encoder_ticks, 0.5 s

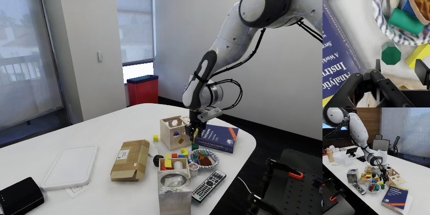R joints -18 47 -4 -107 4 156 -11, 572 -236 94, 1 -2 -100, 25 97 -1, 56. Camera 158 544 616, 59 -72 -37, -78 -63 -3
1843,2587,2001,829,2096,3823,1921,56

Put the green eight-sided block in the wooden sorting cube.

1834,2598,2009,845,2097,3819,1913,56
